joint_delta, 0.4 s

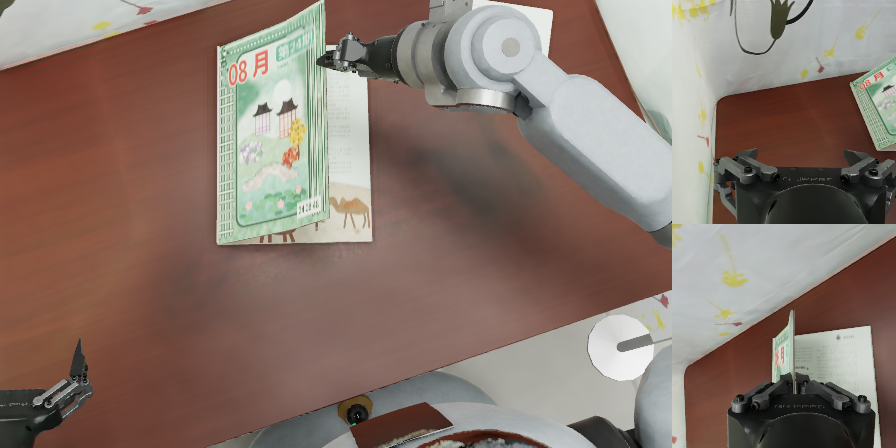R joints -39 55 -4 104 128 -30 63, 536 -77 149, 44 47 -76, -23 -76 -60, 5. L joints 129 -71 -75 -137 -29 30 30, 304 341 183, 79 -21 -57, -27 -96 -2, 102. Camera 104 46 1256, 20 -7 -98, -31 -95 0

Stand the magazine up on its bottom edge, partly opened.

R690582373387553480609495
